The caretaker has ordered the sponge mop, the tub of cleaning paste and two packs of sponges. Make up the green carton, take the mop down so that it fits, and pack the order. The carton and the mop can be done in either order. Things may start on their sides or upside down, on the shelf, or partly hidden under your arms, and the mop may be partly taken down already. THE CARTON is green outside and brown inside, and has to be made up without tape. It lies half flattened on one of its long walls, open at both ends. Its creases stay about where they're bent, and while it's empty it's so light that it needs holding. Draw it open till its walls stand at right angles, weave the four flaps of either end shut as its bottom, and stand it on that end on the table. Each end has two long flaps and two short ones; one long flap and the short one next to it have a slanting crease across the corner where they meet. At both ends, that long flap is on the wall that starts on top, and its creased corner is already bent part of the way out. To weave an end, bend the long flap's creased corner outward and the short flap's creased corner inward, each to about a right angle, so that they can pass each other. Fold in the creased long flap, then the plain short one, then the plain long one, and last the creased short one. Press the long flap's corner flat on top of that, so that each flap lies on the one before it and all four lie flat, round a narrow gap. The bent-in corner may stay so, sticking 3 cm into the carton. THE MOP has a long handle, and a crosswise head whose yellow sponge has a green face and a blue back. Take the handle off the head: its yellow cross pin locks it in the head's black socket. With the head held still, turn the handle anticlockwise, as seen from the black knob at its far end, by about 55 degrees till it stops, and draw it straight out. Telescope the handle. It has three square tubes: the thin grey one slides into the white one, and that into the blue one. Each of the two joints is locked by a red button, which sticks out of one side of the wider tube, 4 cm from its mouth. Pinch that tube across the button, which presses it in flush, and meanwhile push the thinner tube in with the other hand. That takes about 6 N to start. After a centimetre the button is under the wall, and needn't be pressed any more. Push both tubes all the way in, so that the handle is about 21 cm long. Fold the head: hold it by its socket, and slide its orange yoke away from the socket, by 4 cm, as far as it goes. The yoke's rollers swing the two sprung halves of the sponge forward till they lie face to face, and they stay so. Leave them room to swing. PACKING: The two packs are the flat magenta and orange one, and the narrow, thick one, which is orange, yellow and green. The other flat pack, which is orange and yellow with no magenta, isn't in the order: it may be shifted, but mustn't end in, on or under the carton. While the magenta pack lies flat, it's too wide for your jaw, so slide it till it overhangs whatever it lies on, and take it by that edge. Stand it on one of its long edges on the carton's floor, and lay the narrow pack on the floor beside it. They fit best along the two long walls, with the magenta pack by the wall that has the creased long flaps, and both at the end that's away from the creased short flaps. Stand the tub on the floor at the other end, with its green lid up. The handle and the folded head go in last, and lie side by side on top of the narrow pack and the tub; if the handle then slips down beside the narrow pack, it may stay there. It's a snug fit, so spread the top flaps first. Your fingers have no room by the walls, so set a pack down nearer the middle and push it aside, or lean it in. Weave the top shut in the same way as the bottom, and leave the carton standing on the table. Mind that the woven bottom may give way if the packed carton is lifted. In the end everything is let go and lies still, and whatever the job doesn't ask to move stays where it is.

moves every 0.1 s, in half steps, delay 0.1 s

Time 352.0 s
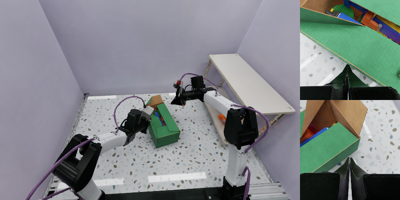C547 R533665402413543524528504596000 L497681369551552569580499440000

R474488557505490508500 L502496500
R460482564508490506500 L502496500
R458488556506492504500 L502496500
R460492538502494502500 L502496500
R458490525 L502496500
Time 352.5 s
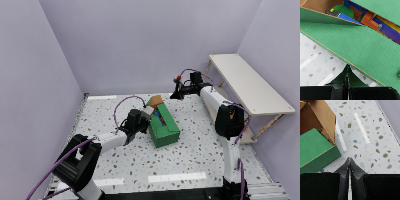C547 R531667414411540523526503597000 L497681369551552569580499440000

R461488518 L502496500
R465484516 L502496500
R469486512 L502496498
R471488510 L502496500
R473490510 L502496500
